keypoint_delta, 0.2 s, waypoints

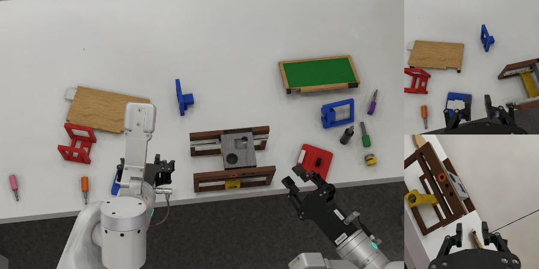R 166 963 318, -60 1 80, 39 -87 31, 30. L -92 923 337, 3 74 67, 100 0 -5, 22. Camera 1060, 0 92 39, 100 0 0

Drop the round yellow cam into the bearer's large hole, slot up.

R519500498510492510518508510 L500500500505500500496500500
